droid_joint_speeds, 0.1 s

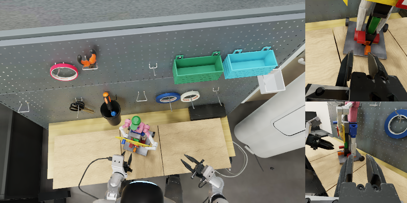R joints -8 -46 49 35 74 -60 64, 223 -147 199, 55 83 6, 83 -55 -2, 21. L joints 21 5 -6 -15 6 13 -11, 234 115 104, 86 -18 -48, -22 -98 -2, 28. Camera 75 -10 1257, 36 2 -93, 8 -100 1

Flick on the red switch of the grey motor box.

[0.00, 0.00, 0.00, 0.00, 0.00, 0.00, 0.00, 0.75, 0.05, 0.01, 0.00, -0.08, 0.00, 0.03, -0.01, 0.65]
